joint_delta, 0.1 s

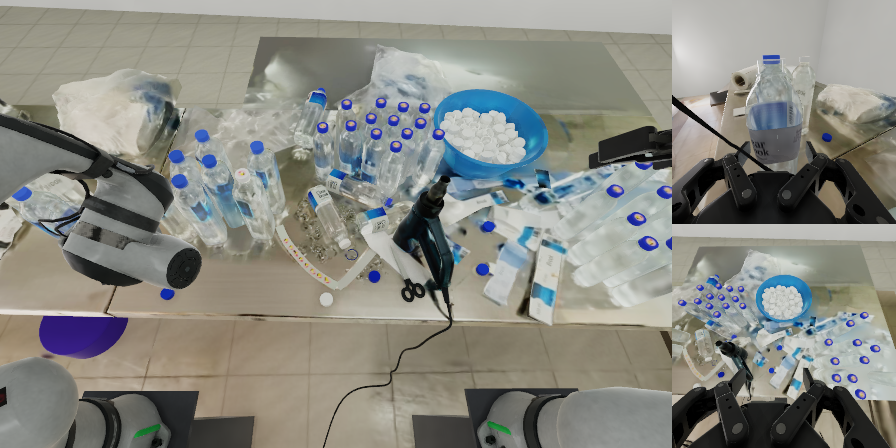R joints -6 -62 -5 -160 1 123 -9, 346 -436 375, 44 1 -90, -1 -100 -2, 90. L joints 31 4 -43 -163 97 113 -165, 380 511 109, 40 83 -39, 90 -44 -1, 90. Camera 40 -20 727, 51 0 -86, -1 -100 0

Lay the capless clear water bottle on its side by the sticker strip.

L499498500498500502496496
